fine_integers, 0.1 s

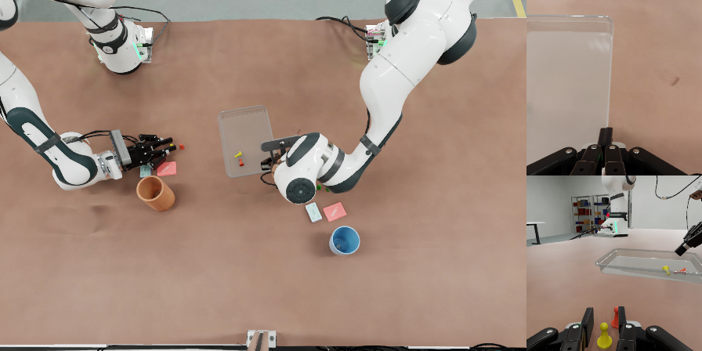R 376 -304 29, -45 87 -19, 89 46 0, 30. L 426 60 30, -60 -13 -79, -21 98 0, 2. Camera 866 32 1037, -35 -2 -94, 0 100 -2
37623,-30373,2872,-9548,-15636,-7906,3031,42605,6019,2982,2582,-24688,917,228

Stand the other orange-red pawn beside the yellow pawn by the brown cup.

37590,-30361,4076,-9561,-15618,-7873,3033,42602,6043,2978,2570,-24674,924,2
